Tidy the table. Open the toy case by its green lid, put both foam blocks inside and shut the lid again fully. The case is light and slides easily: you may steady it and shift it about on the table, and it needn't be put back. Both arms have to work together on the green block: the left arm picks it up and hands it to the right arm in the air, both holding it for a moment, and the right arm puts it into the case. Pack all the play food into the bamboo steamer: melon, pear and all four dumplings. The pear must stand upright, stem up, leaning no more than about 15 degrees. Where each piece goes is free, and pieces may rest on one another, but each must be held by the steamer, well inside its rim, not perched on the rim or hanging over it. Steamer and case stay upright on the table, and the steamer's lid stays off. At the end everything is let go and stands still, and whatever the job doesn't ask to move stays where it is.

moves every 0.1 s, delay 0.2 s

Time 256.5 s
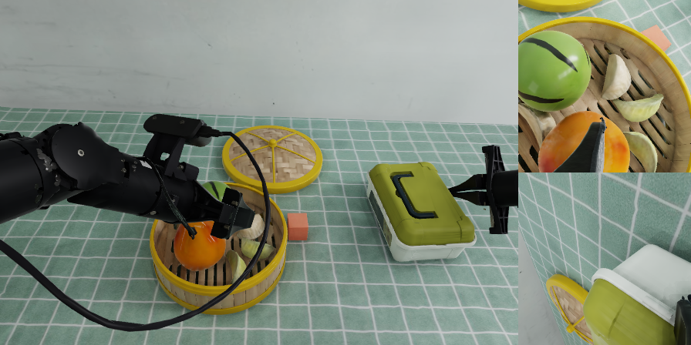C542 R587620371447566552506565424000 L494594335553573543582469452088

R474502498499489499500 L529497512493491496490
R478502498499491499500 L524498511495492497490
R491503490499493500500 L526499511494492496490
R503503482499496500500 L530500512494491495490
R505504482499497500500 L524499512496493497491
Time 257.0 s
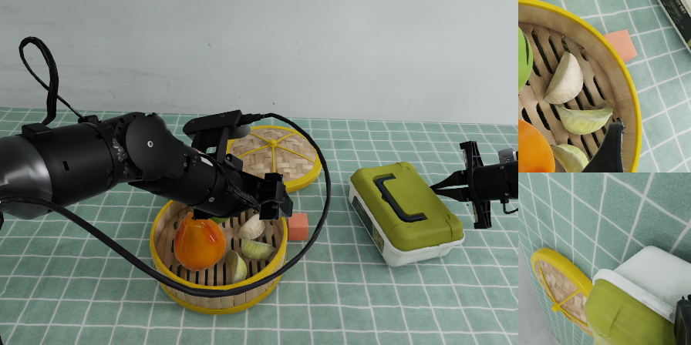C542 R580620371442566547514565425000 L506595336555575538583456467070

R506502476 L526501512495492496495
R507499472 L530502513494491495500
R506497476 L524500512496492496500
R505497477 L526502512495492496500
R504497476 L530503514494491495500
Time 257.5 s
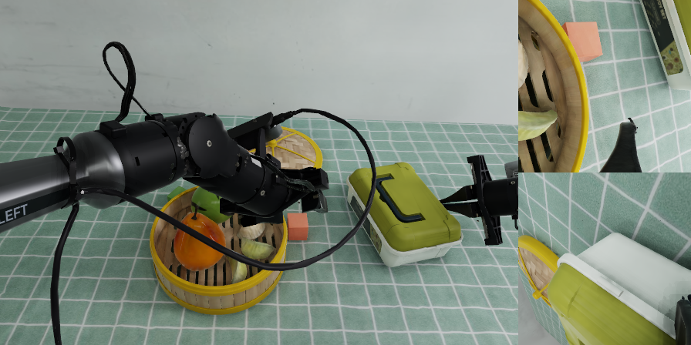C542 R583622362440567545515564425000 L520598337558575532581443488061

R502498480 L524502513497493496500
R501498488 L526504512496492496500
R500498494 L529505514495491495500
R499498496 L524502514497492496500
R499498497 L522504512497493496500
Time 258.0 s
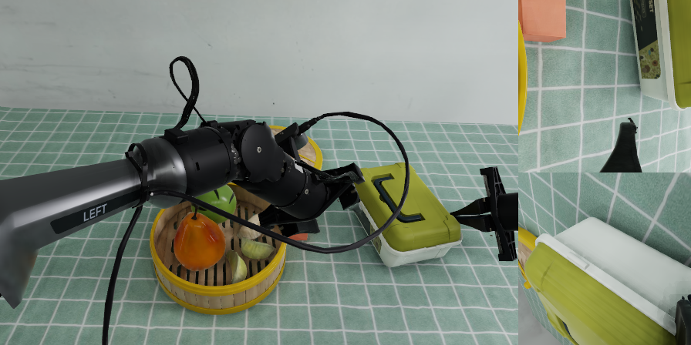C542 R584622356440566545516565425000 L533601338561574529576435507061

R499498497 L519504512498494496500
R499498497 L519503513498494496500
R499499498 L516502512499494497500
L510498510501496499500
L507498509502497499500
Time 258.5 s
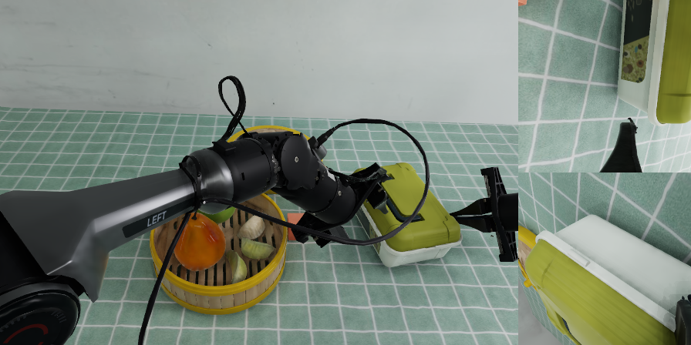C542 R584621356440566545516565425000 L543606340564573526568431525061

L505498510503498500500
L505499510504498500500
L506499510503498499500
L506498510503498499500
L506498511504498499500
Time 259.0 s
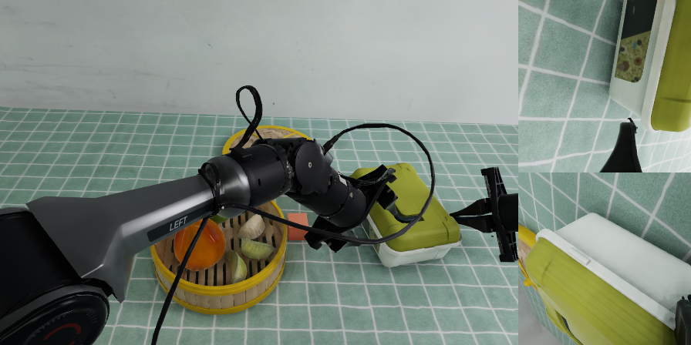C542 R584621356440566545516565425000 L546609340564573525566431530061

L505497511504498499500
L503495510505498500500
L501493510506499500500
L499492510507500501500
L498492511508500501500
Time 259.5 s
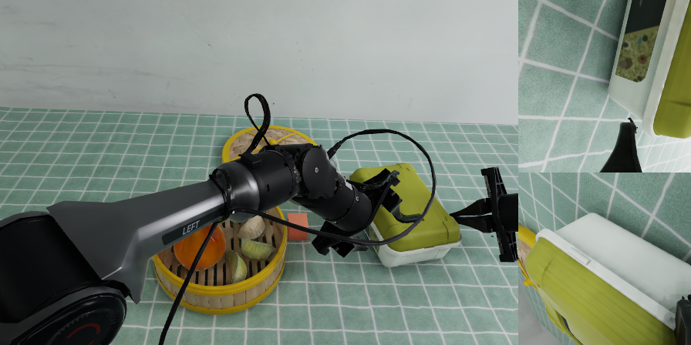C542 R584621356440566545516565425000 L548610340565572523564431535061

L498492511508500501500
L498492511508500501500
L499493510507500501500
L499494507506500501500
L499495504503500501500
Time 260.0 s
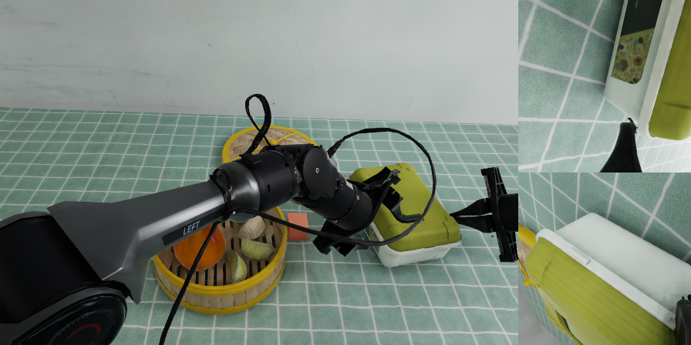C542 R584621356440566545516565425000 L548610341565571526563430533061

L499498502
hold
hold
hold
hold
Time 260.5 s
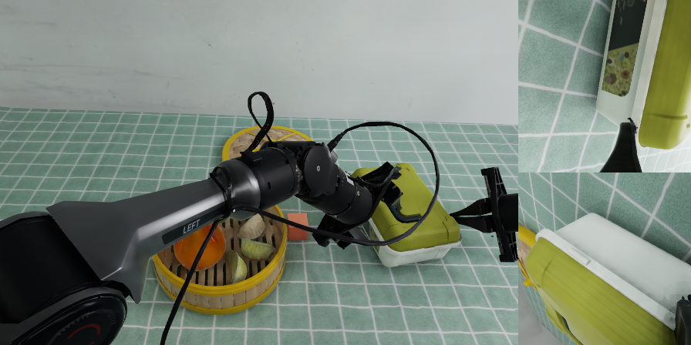C542 R584621356440566545516565425000 L548608343565571529564429531061

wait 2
R501500500 L506503500501501499500
R501499500501499499500 L511506502503501498500
R502499500 L516509503504501498500
R502499500502499498500 L519510504504501497500
R500499500 L518507504503501497500
